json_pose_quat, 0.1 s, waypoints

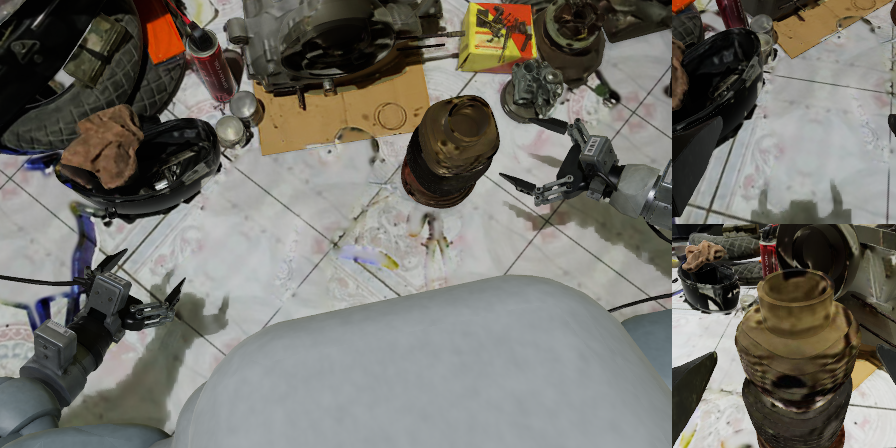R 321 -305 305, 62 70 -36, 75 -66 0, 101. L 254 276 283, 61 -46 -64, -60 -80 0, 101. Camera 107 22 1186, 17 -3 -99, -20 -98 0
{"right": {"position": [0.321, -0.305, 0.305], "rotation": [0.235, -0.751, -0.338, -0.516], "gripper": 0.101}, "left": {"position": [0.254, 0.276, 0.283], "rotation": [0.134, 0.858, -0.289, 0.402], "gripper": 0.101}}

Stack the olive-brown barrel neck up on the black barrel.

{"right": {"position": [0.314, -0.315, 0.304], "rotation": [0.235, -0.750, -0.339, -0.517]}, "left": {"rotation": [0.140, 0.857, -0.293, 0.401]}}
